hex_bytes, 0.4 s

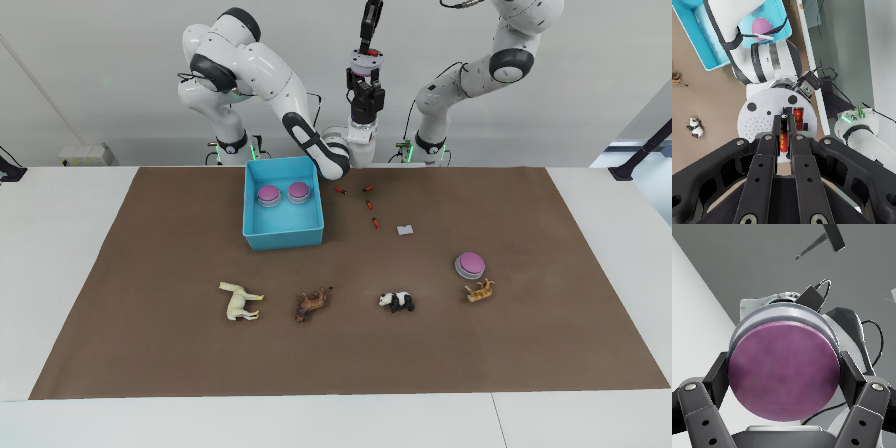R 83 412 794, -6 -100 -3, 53 0 -85, 79. L 78 377 804, -14 99 2, 24 1 97, 10. Camera 891, 2 81 58, 100 -2 0

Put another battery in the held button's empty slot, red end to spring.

8028048008008008008C97FD8038057F87FE807FFF
